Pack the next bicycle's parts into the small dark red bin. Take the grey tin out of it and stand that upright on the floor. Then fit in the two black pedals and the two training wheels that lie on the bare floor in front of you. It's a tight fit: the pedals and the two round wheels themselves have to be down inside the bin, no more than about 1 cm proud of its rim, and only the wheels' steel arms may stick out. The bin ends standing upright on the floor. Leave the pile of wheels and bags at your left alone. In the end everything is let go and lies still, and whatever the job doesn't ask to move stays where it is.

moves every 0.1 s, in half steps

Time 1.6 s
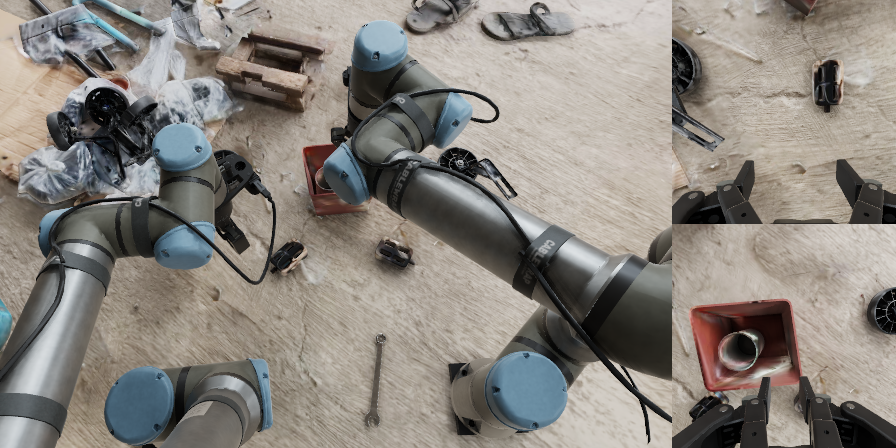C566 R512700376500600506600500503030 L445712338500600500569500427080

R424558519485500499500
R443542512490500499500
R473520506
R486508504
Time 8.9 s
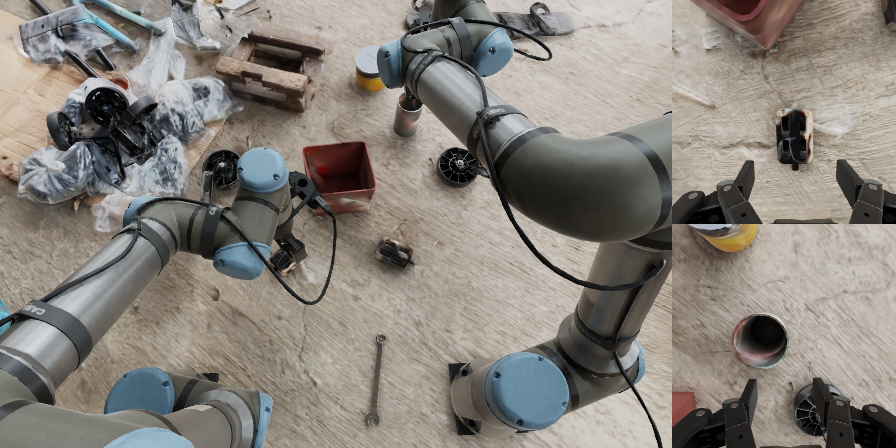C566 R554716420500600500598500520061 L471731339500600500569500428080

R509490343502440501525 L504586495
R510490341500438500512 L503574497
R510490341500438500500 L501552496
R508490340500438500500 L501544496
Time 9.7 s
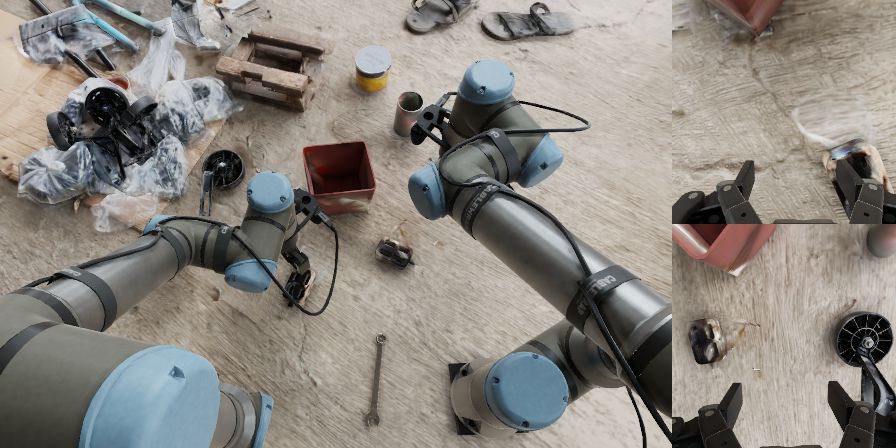C566 R557713364500600500557500582080 L471745338500600500570500428080

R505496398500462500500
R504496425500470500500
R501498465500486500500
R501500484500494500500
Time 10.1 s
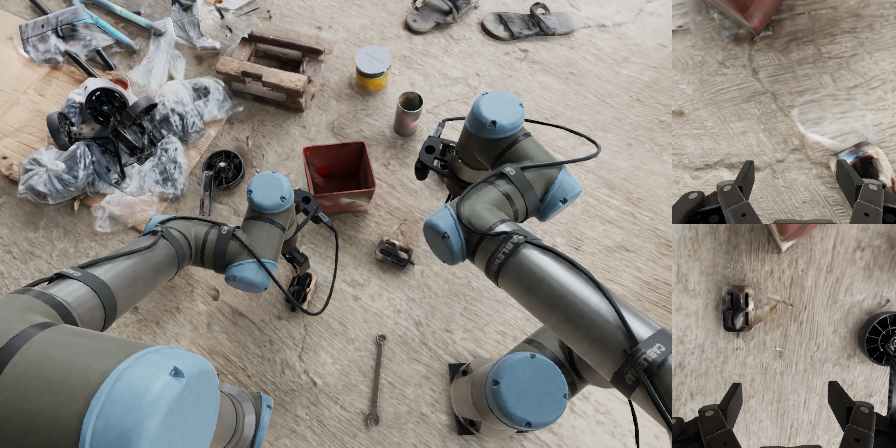C566 R558712351500600500543500590080 L471745338500600500570500428080

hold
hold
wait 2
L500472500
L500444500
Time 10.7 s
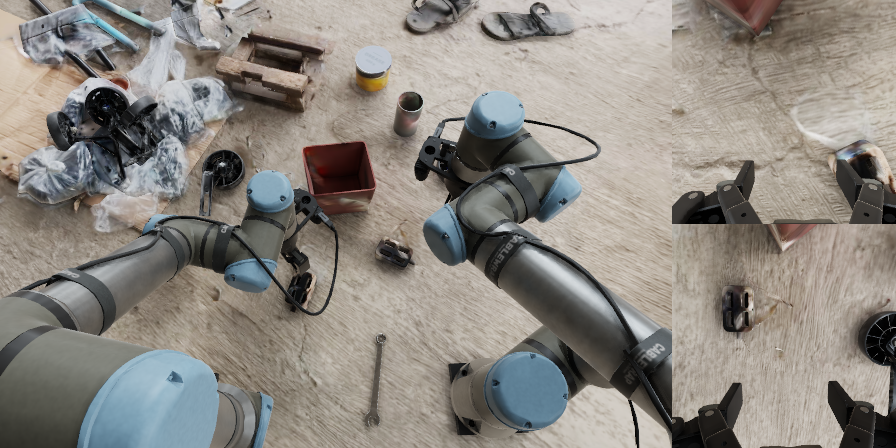C566 R558712351500600500543500590080 L471743338500600500570500428080

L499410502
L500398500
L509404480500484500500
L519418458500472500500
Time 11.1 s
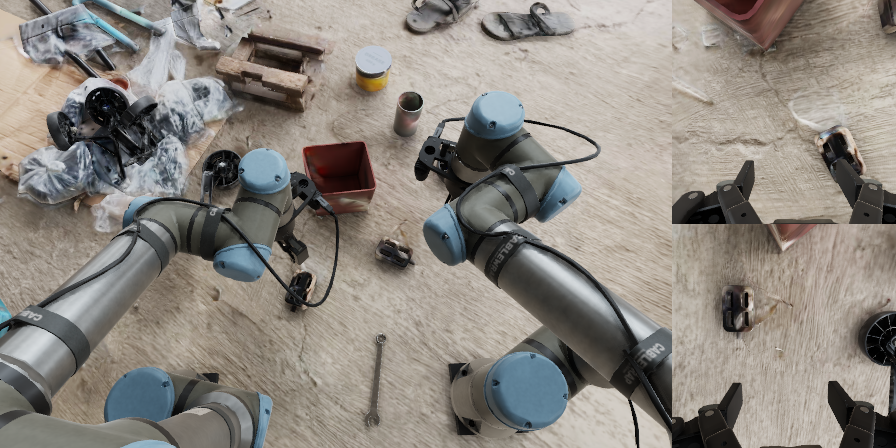C566 R558712351500600500543500590080 L472726336500600500573500432080

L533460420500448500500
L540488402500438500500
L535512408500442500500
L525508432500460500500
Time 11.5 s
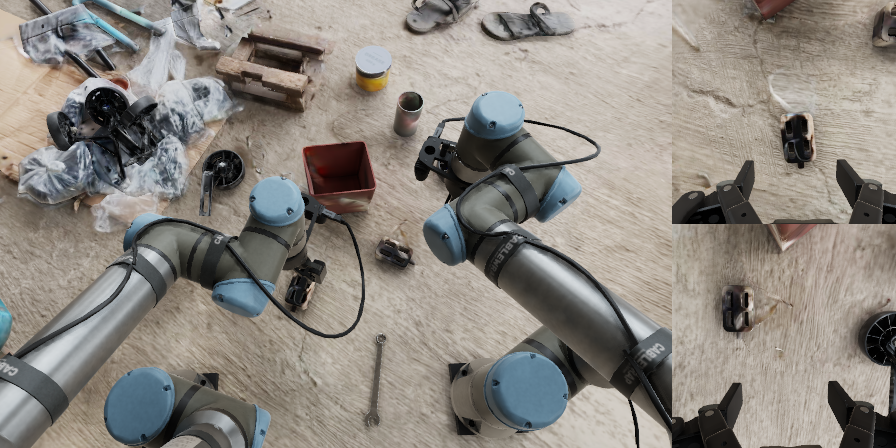C566 R558712351500600500543500590080 L478723321500600500592500460080

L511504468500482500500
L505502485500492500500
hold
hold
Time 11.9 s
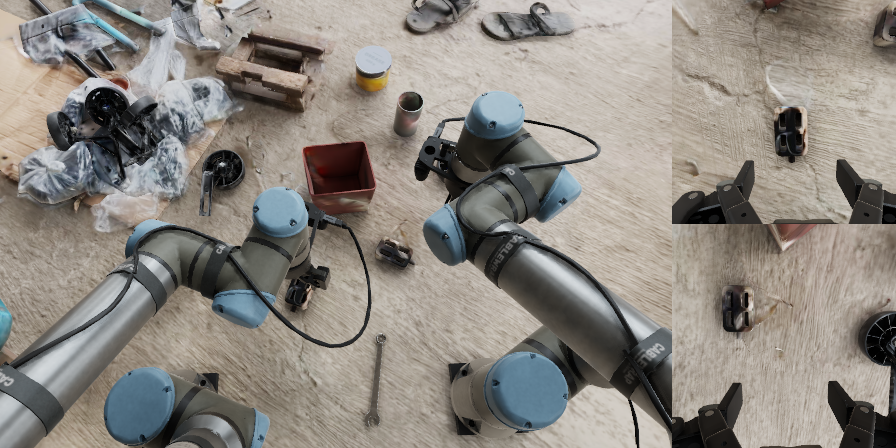C566 R558712351500600500543500590080 L480723318500600500594500466080

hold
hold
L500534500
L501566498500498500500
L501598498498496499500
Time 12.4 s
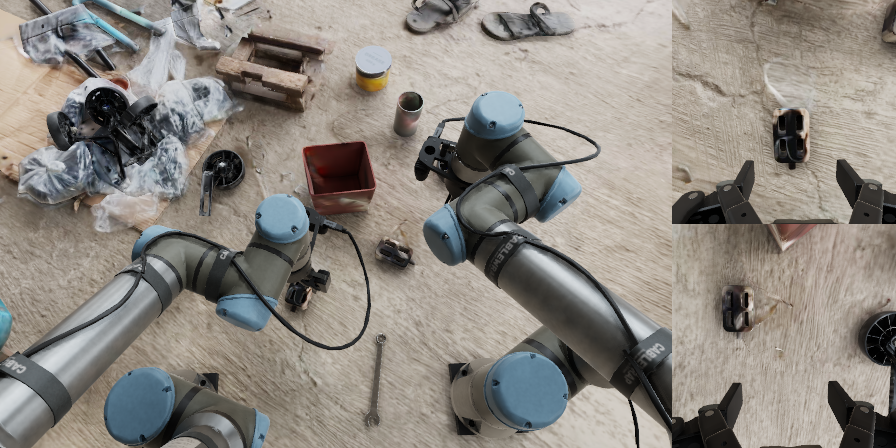C566 R558712351500600500543500590080 L480730318500600500594500466080

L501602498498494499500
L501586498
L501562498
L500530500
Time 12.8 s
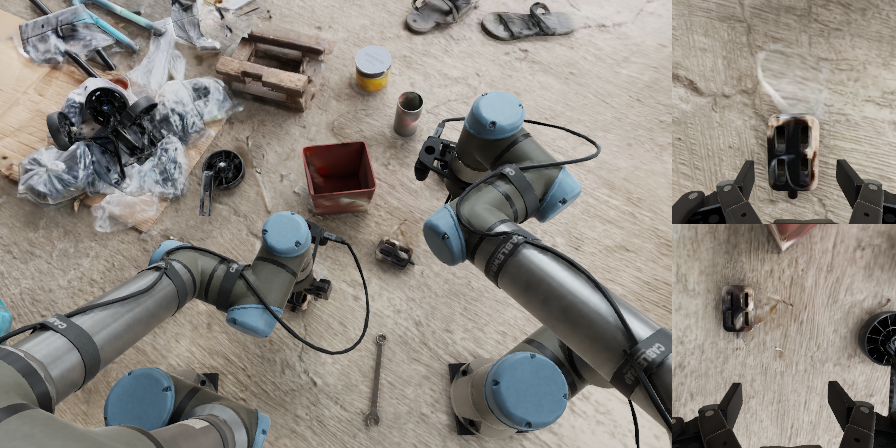C566 R558712351500600500543500590080 L480744318500600500595500468080

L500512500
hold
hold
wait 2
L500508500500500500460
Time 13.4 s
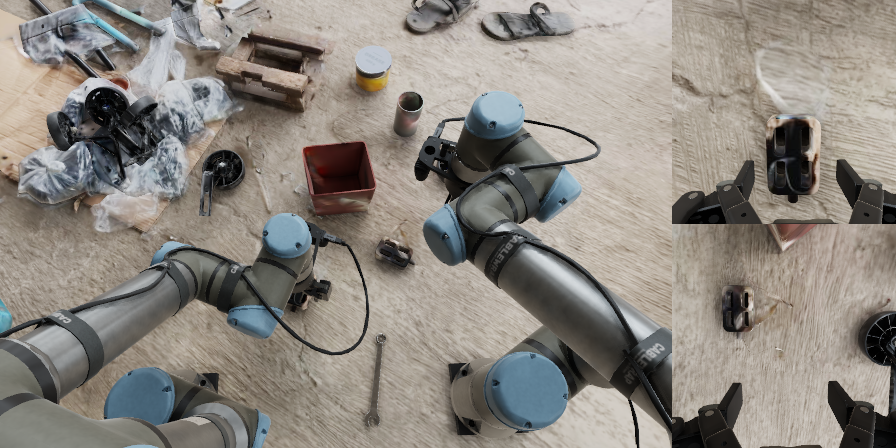C566 R558712351500600500543500590080 L480745318500600500595500468080

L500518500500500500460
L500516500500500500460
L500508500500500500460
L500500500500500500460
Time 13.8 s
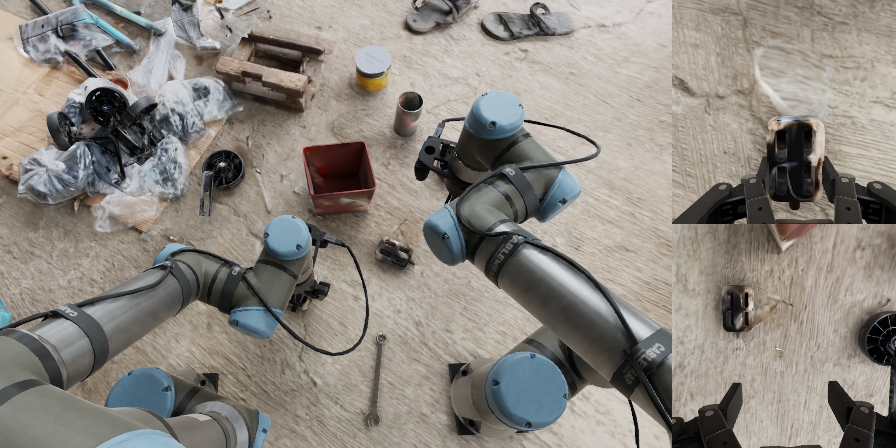C566 R558712351500600500543500590080 L480747318500600500595500468051

L500500500500500500460
L500472500500500500460
L500444500
L501396503501492504490
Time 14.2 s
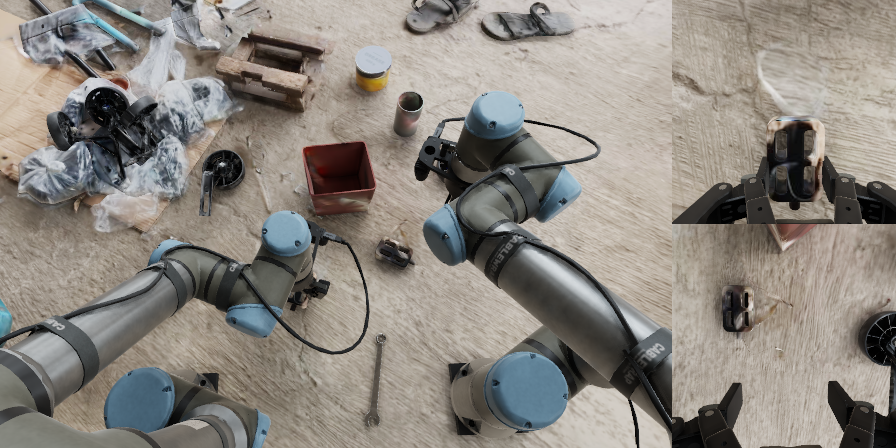C566 R558712351500600500543500590080 L480741318500600499595500469051

L501372503499484508490
L509360537500476513490
L514372570499474515490
L525400614501472515490
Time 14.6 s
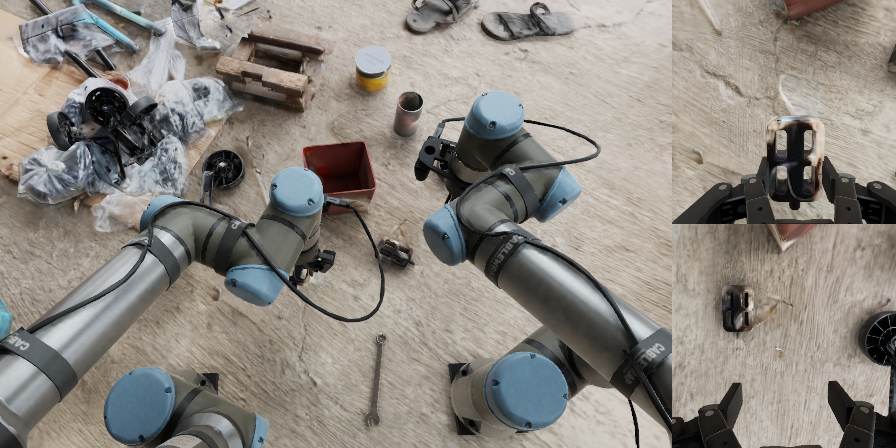C566 R558712351500600500543500590080 L481718326493600498598507482051

L529422628501474515490
L532440642501474515490
L534444644501476515490
L535452647501474515490
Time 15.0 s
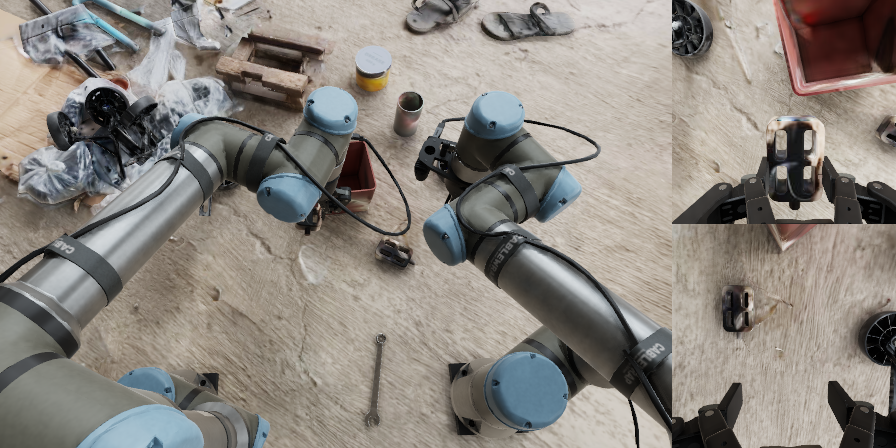C566 R558712351500600500543500590080 L487706351484599497599516498050

L534460649501474515490
L532488637502476513490
L529512626504478514490
L520530589502484511490
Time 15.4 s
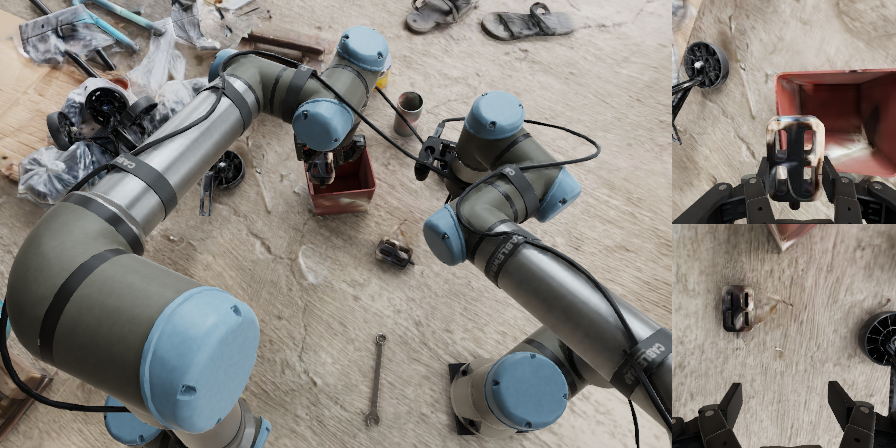C566 R558712351500600500543500590080 L493704375476597496596524513050

L514528564501488509490
L506518527
L504508514
hold
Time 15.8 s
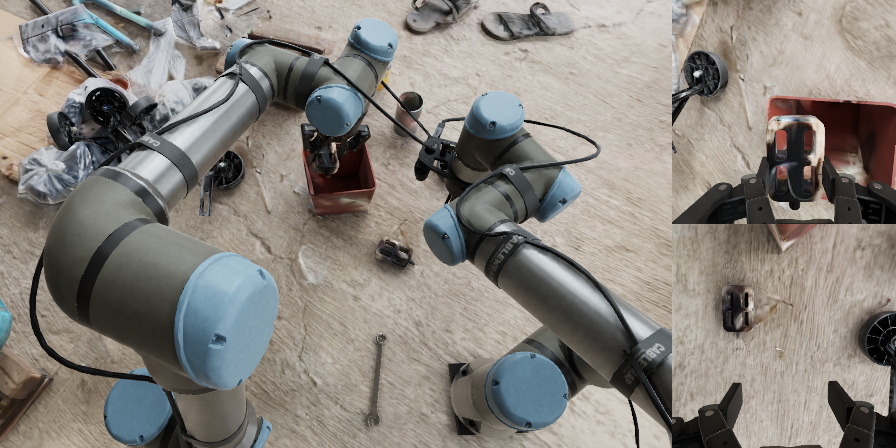C566 R558712351500600500543500590080 L494707380474596495595527517050

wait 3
L504526499
L509550499
L507584498
L505598497
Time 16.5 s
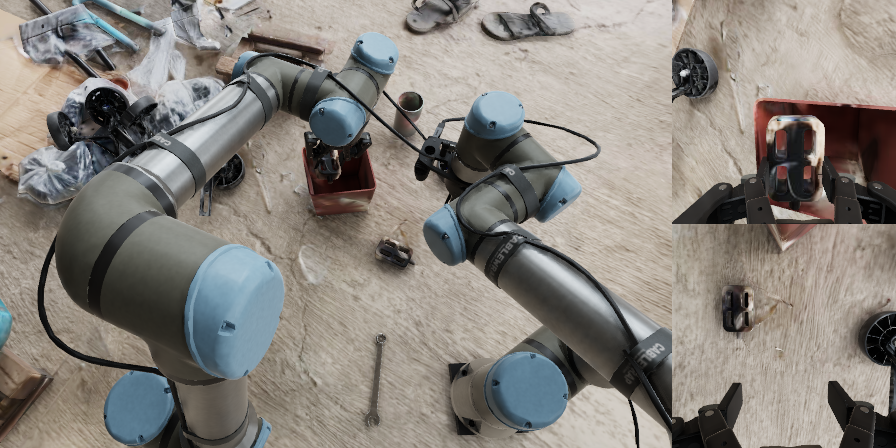C566 R558712351500600500543500590080 L495714381473596495595527517050

L501604498
L501598498
L501576498
L501558498
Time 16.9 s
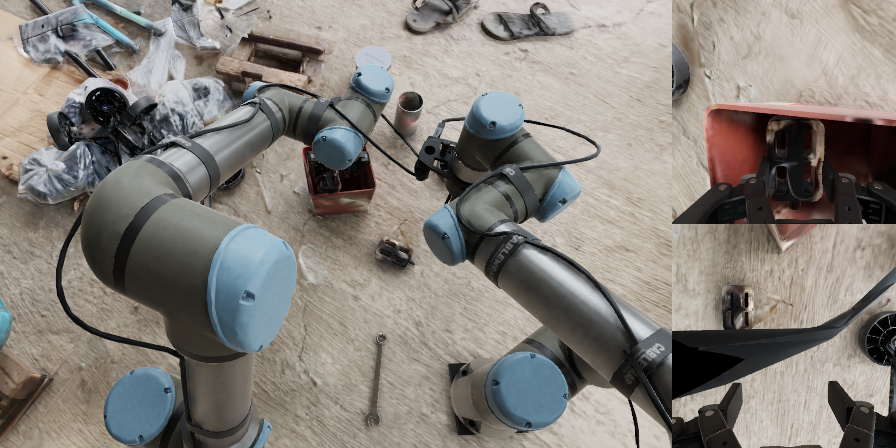C566 R558712351500600500543500590080 L495731380473596495595527517050

L501542498
L499540497
L499526497
L501512498
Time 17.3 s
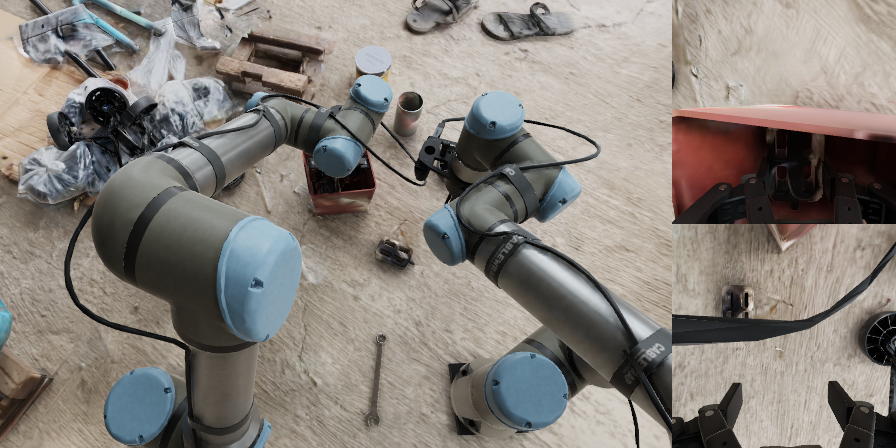C566 R558712351500600500543500590080 L495738380473596495595527517050

hold
hold
L501502498501500498514
L501502498501500498506
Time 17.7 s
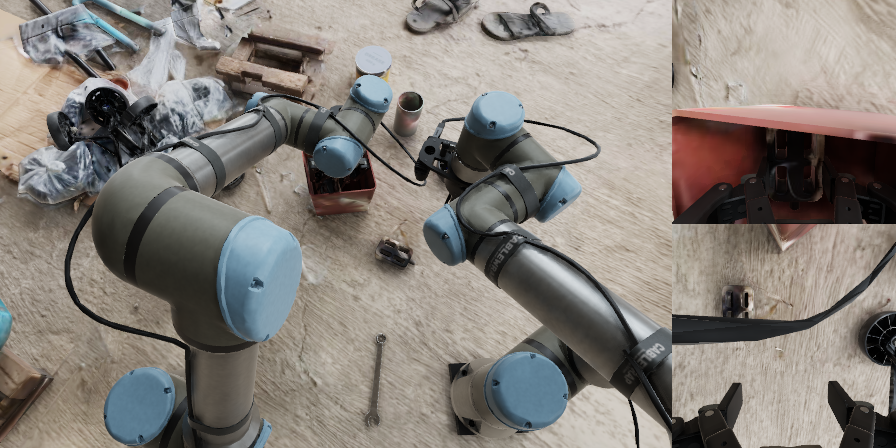C566 R558712351500600500543500590080 L495738380474596495595527517052

L501500498500500500506
hold
L499472502
L500452500
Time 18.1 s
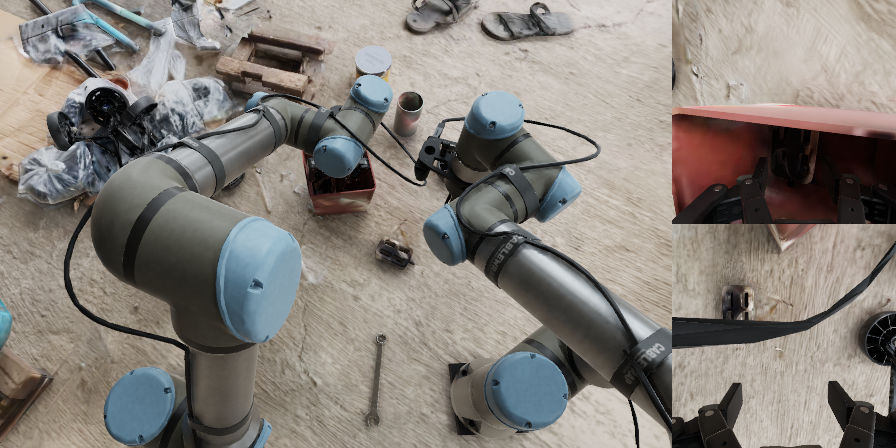C566 R558712351500600500543500590080 L495736380473596495595527517056

L500418500
L500404500
L501396503
L501400503
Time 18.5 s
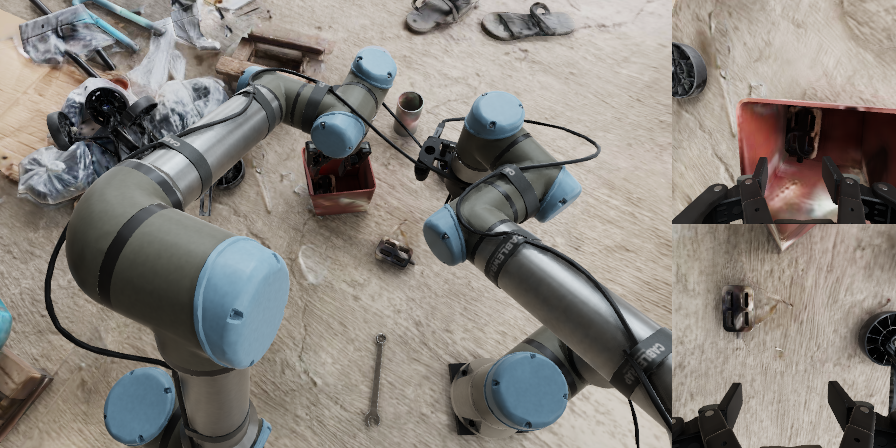C566 R558712351500600500543500590080 L495720380473596495595527517056

L500422500
L500440500
L500470500
L501486503
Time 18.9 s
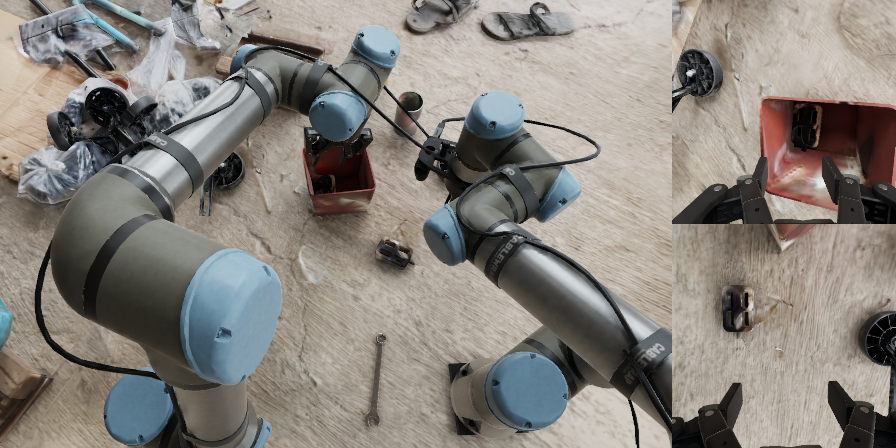C566 R558712351500600500543500590080 L495710380473596495595527517056

hold
hold
R482508492 L471496499501504496500
R461518483 L440492497503506492500
R427532467 L390486494504512487500
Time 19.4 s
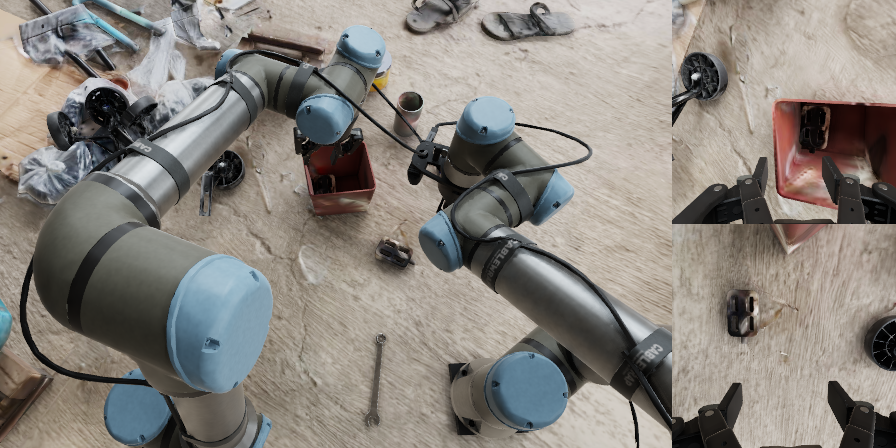C566 R554714349500600500543500590080 L489710380476597497596524514056

R408540459 L365484494507514485500
R403542457 L342482493508516484500
R414538462 L342482493508516484500
R438528473 L340482492508516484500
